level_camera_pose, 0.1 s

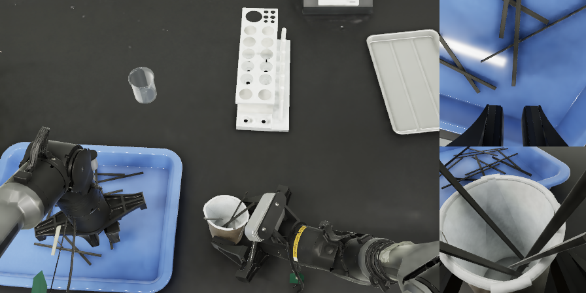R -14 819 307, -82 41 40, 45 2 89, 54. L -213 794 280, 3 100 -7, 96 -1 29, 12. Camera 862, -3 87 48, 100 4 0
R497705327418541540545502589054 L447698320503600493596499529012

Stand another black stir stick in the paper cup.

L446699324500600501597500526012
